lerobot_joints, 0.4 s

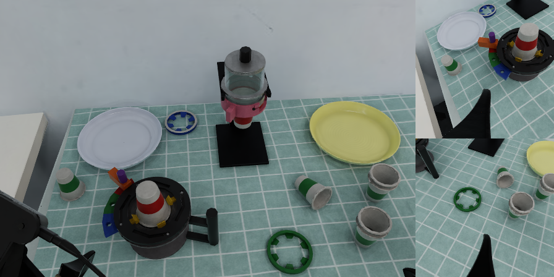R joints 19 41 -17 13 22 -19, 199 -208 164, 66 39 -64, 51 -86 0, 72. L joints -5 43 -15 -25 21 43, 219 258 176, 74 -25 -63, -43 -89 -16, 77. Camera 17 49 586, 68 4 -73, 1 -100 -4
{"right_j1.pos": 18.9, "right_j2.pos": 41.2, "right_j3.pos": -16.5, "right_j4.pos": 12.8, "right_j5.pos": 22.3, "right_j6.pos": -18.9, "right_grip.pos": 73, "left_j1.pos": -4.8, "left_j2.pos": 42.8, "left_j3.pos": -15.0, "left_j4.pos": -24.8, "left_j5.pos": 21.1, "left_j6.pos": 42.6, "left_grip.pos": 78}

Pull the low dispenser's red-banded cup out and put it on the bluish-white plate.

{"right_j1.pos": 29.8, "right_j2.pos": 75.3, "right_j3.pos": -37.9, "right_j4.pos": 29.7, "right_j5.pos": 24.5, "right_j6.pos": -44.7, "right_grip.pos": 49, "left_j1.pos": -3.2, "left_j2.pos": 75.0, "left_j3.pos": -35.1, "left_j4.pos": -50.8, "left_j5.pos": 31.7, "left_j6.pos": 86.8, "left_grip.pos": 64}
